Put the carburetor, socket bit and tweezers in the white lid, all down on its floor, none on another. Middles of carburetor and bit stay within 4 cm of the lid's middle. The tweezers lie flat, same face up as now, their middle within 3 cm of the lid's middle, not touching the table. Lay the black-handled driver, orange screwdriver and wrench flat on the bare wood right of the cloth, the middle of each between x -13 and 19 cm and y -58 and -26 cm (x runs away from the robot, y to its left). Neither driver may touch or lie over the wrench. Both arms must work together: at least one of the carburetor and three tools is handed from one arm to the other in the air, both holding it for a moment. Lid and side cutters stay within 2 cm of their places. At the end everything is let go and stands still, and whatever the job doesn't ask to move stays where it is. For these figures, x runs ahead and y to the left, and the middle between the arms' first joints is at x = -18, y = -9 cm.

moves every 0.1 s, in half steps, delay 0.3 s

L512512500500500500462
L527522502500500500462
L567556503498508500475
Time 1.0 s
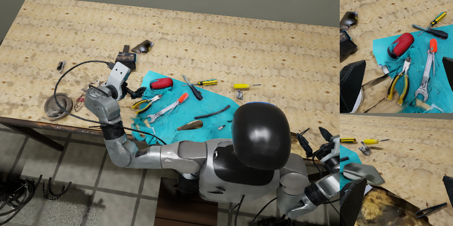C567 R625684309474525593597507525082e601691247 L474665348552557564579496439082e468659284

L604580505498516502494
L629600505495518505500e511558494
L634606504493518507500e515554504
L634606502493516509500
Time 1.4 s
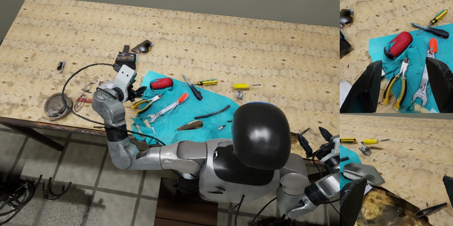C567 R625684309474525593597507525082e601691247 L480672349552557563579496438045e469664283

L630606501495512509500
L603588497493510509500
L574566496495508509500
L540538495497506505500
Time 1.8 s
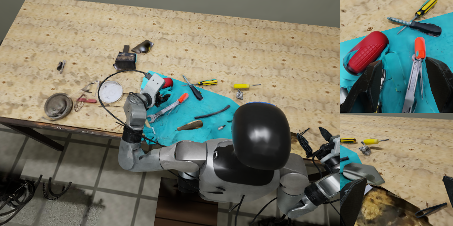C567 R625684309474525593597507525082e601691247 L502690351555561558574498432045e472674283

L520518497
L506502501
L504498501
L504498501
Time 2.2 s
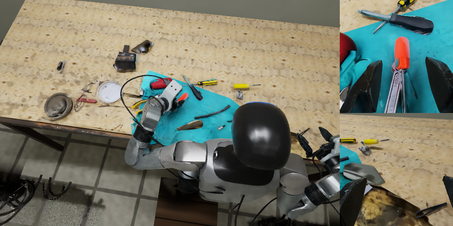C567 R625684309474525593597507525082e601691247 L513700350555564553571498429045e475680286

L504496501
L504496501
hold
hold
hold
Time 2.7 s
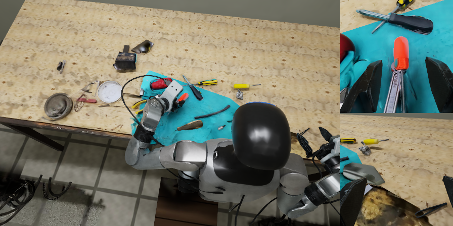C567 R625684309474525593597507525082e601691247 L514701350555564553571499429045e475680286

hold
L505510505498500500492
L508520511498500500492
L506540513498498502495
L504556513
L503546508
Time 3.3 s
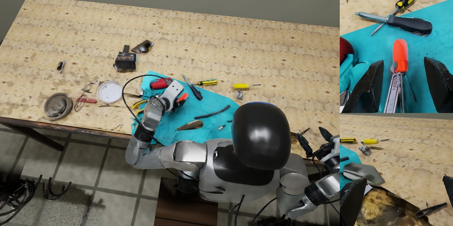C567 R625684309474525593597507525082e601691247 L515701350555564553570499429039e475681287

L500534502
L498516500
L498508500
L498504500
